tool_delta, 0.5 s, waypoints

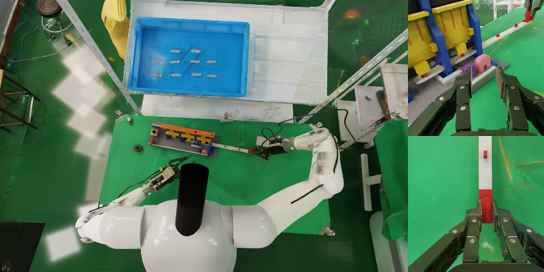R 281 1283 317, -49 87 8, 19 1 98, 12. L -59 1271 268, 80 15 58, 58 10 -81, 31. Camera 1347, 1 95 30, 100 -1 0

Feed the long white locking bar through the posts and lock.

R502500498500500500488 L500500500500500500501
